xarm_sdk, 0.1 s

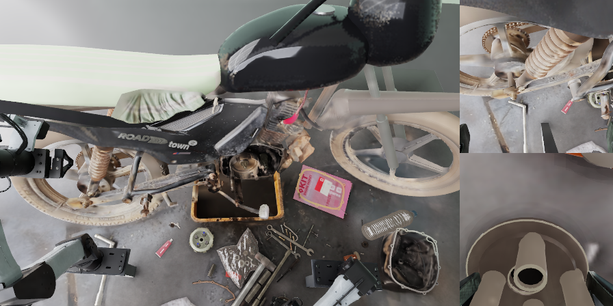R -115 -266 29, 1 -1 -100, 32 95 -1, 76. L 196 444 706, 48 -1 -88, -1 -100 1, 98. Camera -93 -13 1325, 48 0 -88, 5 -100 2
right.set_servo_cartesian([-114.6, -265.9, 29.5, -179.5, 1.0, 161.4])
right.set_gripper_position(654)
left.set_servo_cartesian([195.5, 443.8, 705.6, 179.6, -28.8, -0.3])
left.set_gripper_position(850)

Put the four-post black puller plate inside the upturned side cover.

right.set_servo_cartesian([-95.3, -270.1, 62.2, -179.0, 3.1, 156.1])
right.set_gripper_position(300)
left.set_servo_cartesian([195.6, 443.8, 705.7, 179.6, -28.8, -0.3])
